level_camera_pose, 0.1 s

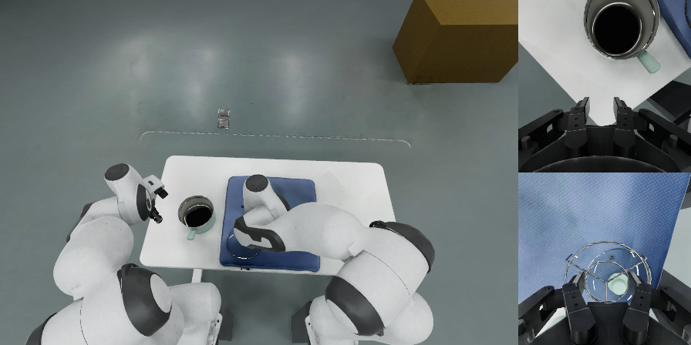R -13 1029 409, -1 100 0, 9 0 -100, 56. L -404 979 418, 1 100 0, 74 0 -67, 34. Camera 1181, 0 84 54, 100 0 0
R497757352499600500509500400056 L399745355501600500574500433034

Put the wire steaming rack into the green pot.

R482757358499600500512500401016 L390743351500600500566500425034
